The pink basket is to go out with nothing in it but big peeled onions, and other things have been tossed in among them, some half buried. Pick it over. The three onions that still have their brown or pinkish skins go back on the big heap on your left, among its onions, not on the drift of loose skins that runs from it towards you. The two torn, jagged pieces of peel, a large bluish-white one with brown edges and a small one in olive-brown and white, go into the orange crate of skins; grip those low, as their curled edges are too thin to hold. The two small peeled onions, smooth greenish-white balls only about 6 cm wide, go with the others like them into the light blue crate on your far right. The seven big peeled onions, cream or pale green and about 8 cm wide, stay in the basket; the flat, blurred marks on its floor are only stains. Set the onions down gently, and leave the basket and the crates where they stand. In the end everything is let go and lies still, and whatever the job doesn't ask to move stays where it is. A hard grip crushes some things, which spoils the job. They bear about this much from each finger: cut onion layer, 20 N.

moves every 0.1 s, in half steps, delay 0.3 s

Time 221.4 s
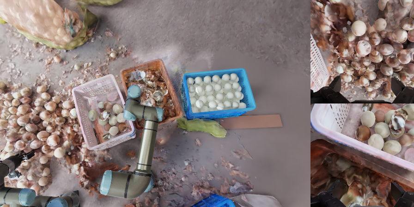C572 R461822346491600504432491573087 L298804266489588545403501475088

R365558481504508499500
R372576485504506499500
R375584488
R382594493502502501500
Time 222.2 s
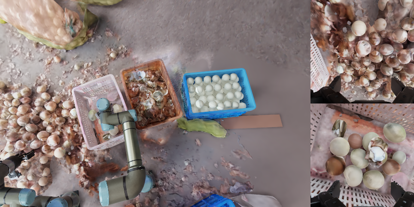C572 R414844340492599510438487577087 L298804266489588545403501475088

R441592506
R471568505
R484548503
R498522499
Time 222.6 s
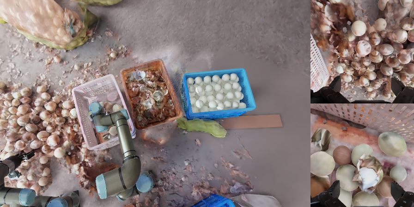C572 R398862340491599510438487577087 L298804266489588545403501475088

R498510499
hold
hold
R497510501
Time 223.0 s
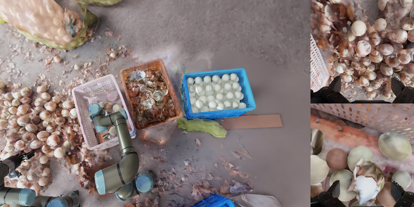C572 R395870341491599510438487577087 L298804266489588545403501475088

R496518501
R495522503
R496522501
R497522503
R495524503503500499500
R495524503
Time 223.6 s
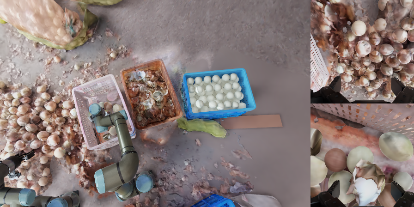C572 R395872341491599510438487577087 L298804266489588545403501475088

R496524501
R497522501
R497522501
R497522503
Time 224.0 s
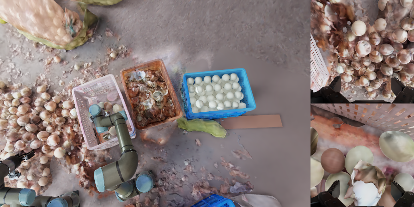C572 R394876342492599511438486577087 L298804266489588545403501475088

R497522501
R497520501
R498516499
R497514501
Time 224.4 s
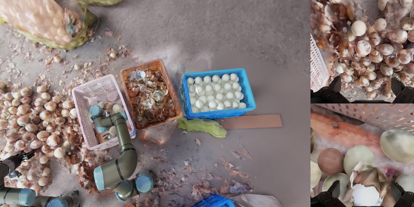C572 R394880343492599511438486577087 L298804266489588545403501475088

R498512499
R498512499
R498512499
R497514501
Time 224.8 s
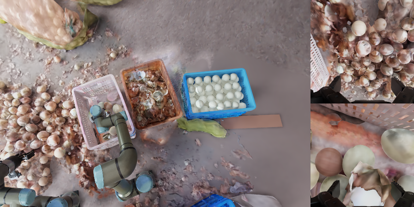C572 R394882343492599511438486577087 L298804266489588545403501475088

R497514501
R498512499
R498512499
R498516499
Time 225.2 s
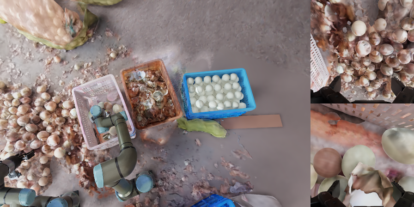C572 R393884343492599511438486577087 L298804266489588545403501475088

R497520501
R498514499
R498506499
hold
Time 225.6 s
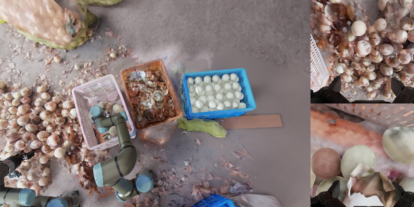C572 R393886343492599511438486577087 L298804266489588545403501475088

hold
R500502500500500500490
R500502500500500500490
R500502500500500500490
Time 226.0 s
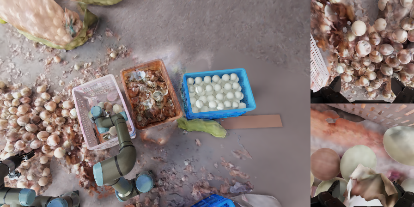C572 R393887343492599511438486577087 L298804266489588545403501475088

hold
hold
hold
R500500500500500500505
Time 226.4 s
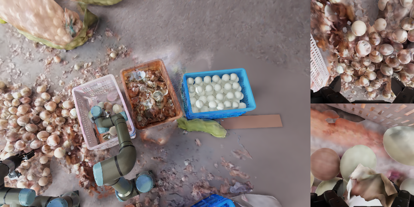C572 R393887343492599511438486577077 L298804266489588545403501475088

R500500500500500500505
hold
R500500500500500500495
R500500500500500500494
R500500500500500500494
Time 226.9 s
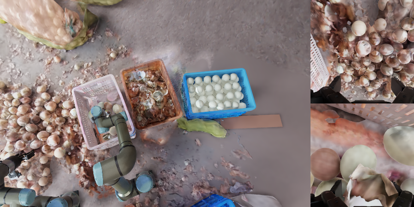C572 R393888343492599511438486577082 L298804266489588545403501475088

hold
hold
hold
R500500500500500500505
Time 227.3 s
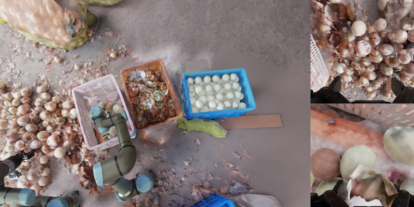C572 R393888343492599511438486577077 L298804266489588545403501475088

R500500500500500500505
R500500500500500500496
R500500500500500500494
R500500500500500500494
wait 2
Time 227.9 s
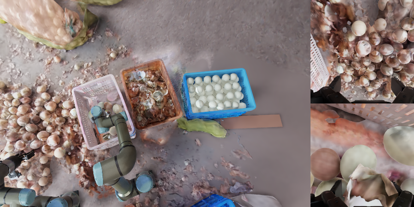C572 R393888343492599511438486577077 L298804266489588545403501475088

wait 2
R500500500500500500505
R500500500500500500505
R500500500500500500496
R500500500500500500494
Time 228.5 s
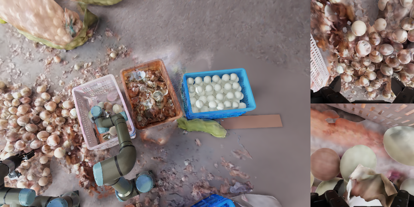C572 R393888343492599511438486577075 L298804266489588545403501475088

R500500500500500500494
hold
hold
hold
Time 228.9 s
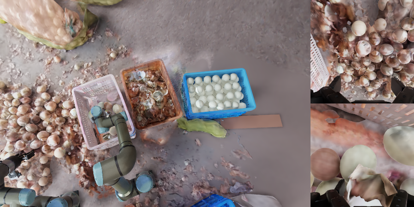C572 R393888343492599511438486577073 L298804266489588545403501475088

hold
R500500500500500500505
R500500500500500500505
R500500500500500500496
R500500500500500500494
R500500500500500500494
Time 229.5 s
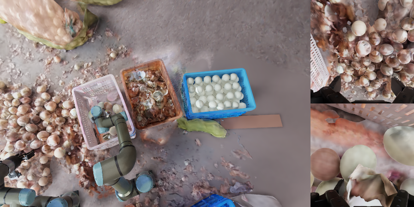C572 R393888343492599511438486577076 L298804266489588545403501475088

hold
hold
hold
hold
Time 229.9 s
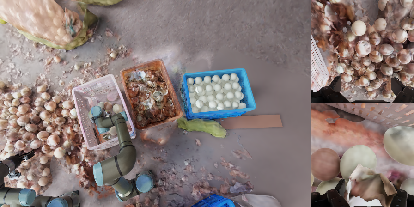C572 R393888343492599511438486577073 L298804266489588545403501475088

R500500500500500500505
R500500500500500500505
hold
R500500500500500500494
R500500500500500500494
R500500500500500500494
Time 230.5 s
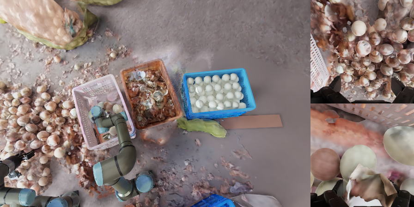C572 R393888343492599511438486577078 L298804266489588545403501475088

hold
hold
R500500500500500500505
R500500500500500500505
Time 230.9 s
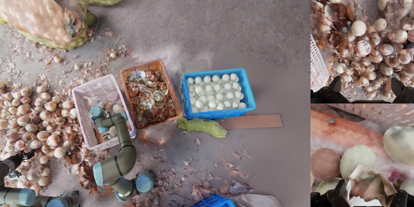C572 R393888343492599511438486577072 L298804266489588545403501475088

hold
R500500500500500500494
R500500500500500500494
R500500500500500500494
hold
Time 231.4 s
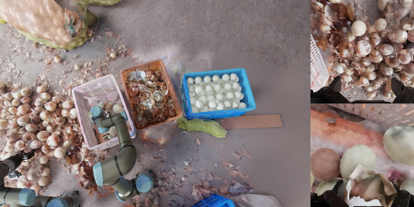C572 R393888343492599511438486577077 L298804266489588545403501475088

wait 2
R500500500500500500505
R500500500500500500505
hold
R500500500500500500495
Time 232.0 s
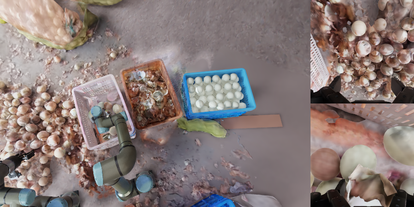C572 R393888343492599511438486577071 L298804266489588545403501475088

R500500500500500500495
R500500500500500500495
hold
hold
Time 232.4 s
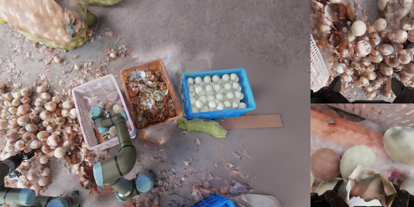C572 R393888343492599511438486577074 L298804266489588545403501475088

R500500500500500500505
R500500500500500500505
hold
R500500500500500500495
R500500500500500500494
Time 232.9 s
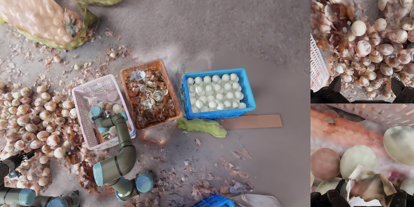C572 R393888343492599511438486577073 L298804266489588545403501475088

R500500500500500500494
hold
hold
hold
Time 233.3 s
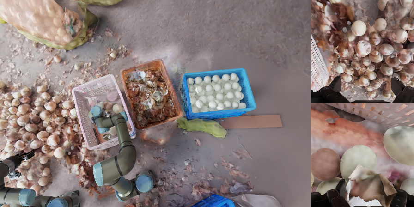C572 R393888343492599511438486577071 L298804266489588545403501475088

R500492500
R500486500
R500456500
R499430502
R504388501
R510368501
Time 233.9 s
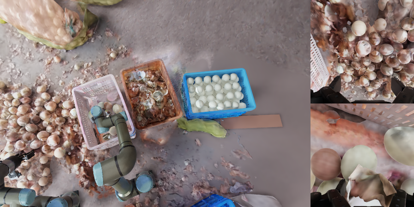C572 R393887343492599511438487577070 L298804266489588545403501475088

R531350502
R546350501498500499500
R565354500
R573358503499498497500
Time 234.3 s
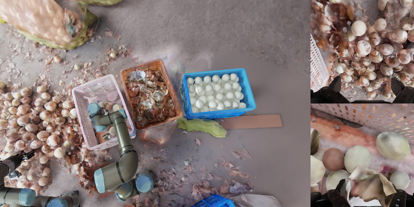C572 R395868343492599511438487577070 L298804266489588545403501475088

R588368508499496497500
R596372511499496496500
R609386515497496497500
R616392517497496497500
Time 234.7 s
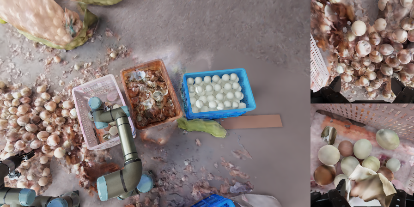C572 R406843343493599509437489577070 L298804266489588545403501475088

R628410526497496497500
R634422529497498495500
R642448534497498495500
R646464536497496497500
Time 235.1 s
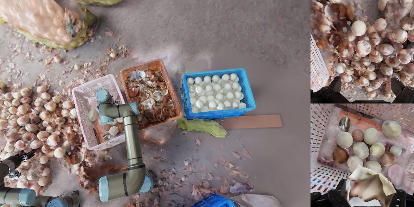C572 R426823345495600507435492576070 L298804266489588545403501475088

R649496539496496499500
R649510539496496499500
R645536540495498496500
R643546539497496497500
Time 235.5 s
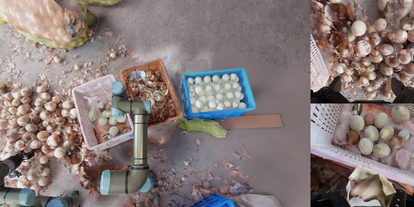C572 R451814351498600504433495575070 L298804266489588545403501475088

R637564537497498497500
R635572532496498499500
R627584531
R625588531
